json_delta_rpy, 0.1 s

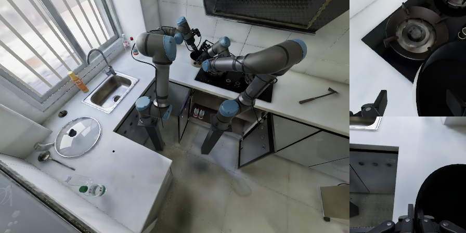R 458 -70 223, 28 61 -74, 94 -34 8, 7. L 605 -80 226, 9 -50 -86, -94 -33 9, 87. Camera -562 7 977, 52 7 -85, 8 -100 -3

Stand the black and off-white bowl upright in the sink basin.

{"right": {"grip": 0.00}, "left": {"position": {"x": 0.6, "y": -0.6, "z": -0.3}, "grip": 0.95}}
